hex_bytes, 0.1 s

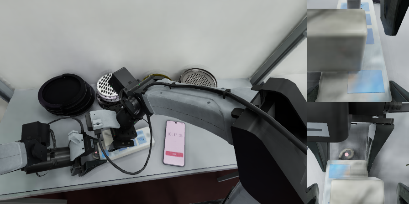R -112 480 176, -59 77 -25, -39 1 92, 85. L -143 534 145, 81 50 30, 36 -2 -93, 67. Camera 561, 5 84 55, 100 -6 0

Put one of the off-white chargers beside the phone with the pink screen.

7FB800824800800800248800800800800800800BBF
